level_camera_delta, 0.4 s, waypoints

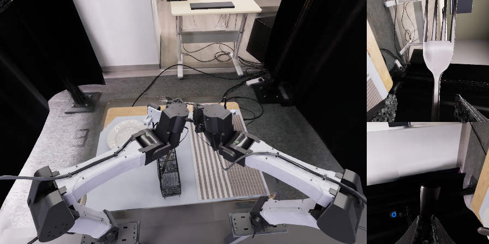R 43 487 469, -30 22 93, -3 97 -24, 9. L -25 489 472, 9 26 96, 13 -96 24, 53. Camera 815, -1 78 63, 100 1 0

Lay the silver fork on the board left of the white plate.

R499500500500500500491 L501493515504502499501
